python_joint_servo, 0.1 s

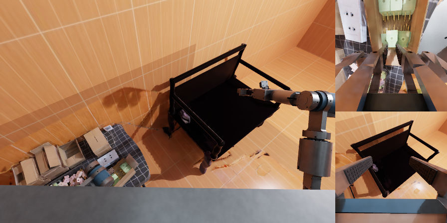R joints 121 -75 -84 -94 18 77 -5, 639 -398 468, 76 1 -65, 0 -100 -1, 93. L joints -75 -85 126 -93 15 76 2, 294 338 74, 12 12 -99, -65 -74 -17, 21. Torso joints 80. Base. Camera 54 1 1048, 61 1 -79, 1 -100 0
right.servo_j([2.117, -1.301, -1.460, -1.642, 0.307, 1.352, -0.088])
right.gripper.move(0.093)
left.servo_j([-1.303, -1.484, 2.203, -1.617, 0.262, 1.333, 0.032])
left.gripper.move(0.021)
torso.move(0.080)
base.move(0.000, 0.000, 0.000)

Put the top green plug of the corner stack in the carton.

left.servo_j([-1.299, -1.488, 2.208, -1.620, 0.268, 1.336, 0.029])
left.gripper.move(0.000)
